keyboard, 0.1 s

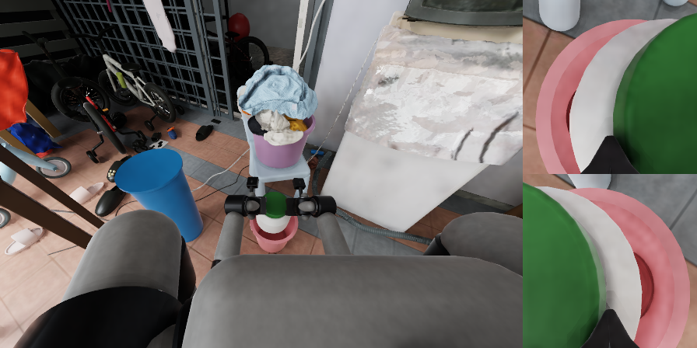R 126 636 412, -23 82 52, 97 19 13, 0. L -8 631 414, 26 81 53, 97 -22 -15, 0. Base. Camera 970, 0 73 69, 100 0 0

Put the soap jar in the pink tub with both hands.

R> d1 f7 L> f7
